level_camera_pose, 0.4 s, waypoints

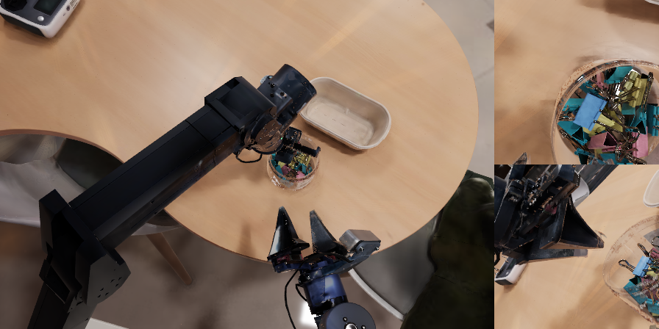R 77 622 150, -26 7 96, 64 76 11, 88. L 38 658 299, 15 95 28, 92 -3 -40, 29. Camera 760, -1 93 37, 100 1 0
R519656287474507596564576511088 L509665325515595528592497460029

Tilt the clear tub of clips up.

R519655288 L510675328511595528592501462029
